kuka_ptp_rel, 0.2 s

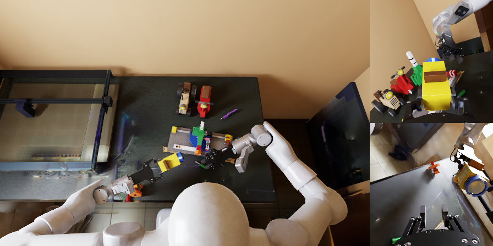R joints 44 46 -60 -85 27 -51 72, 318 -41 166, -38 85 -36, 50 52 69, 27. L joints -22 85 75 -111 -27 -52 -2, 296 155 198, 44 -90 0, -83 -41 -37, 46. Camera 36 52 1191, 42 0 -91, 0 -100 0

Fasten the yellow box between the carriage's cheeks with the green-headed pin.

R: PTP_REL {A1 4.77, A2 0.00, A3 -4.08, A4 -0.64, A5 -4.43, A6 -3.12, A7 -1.04}
R: GRIP(26.4)
L: PTP_REL {A1 -0.17, A2 -0.22, A3 -0.15, A4 0.18, A5 0.06, A6 -0.04, A7 -0.17}
L: GRIP(1.1)
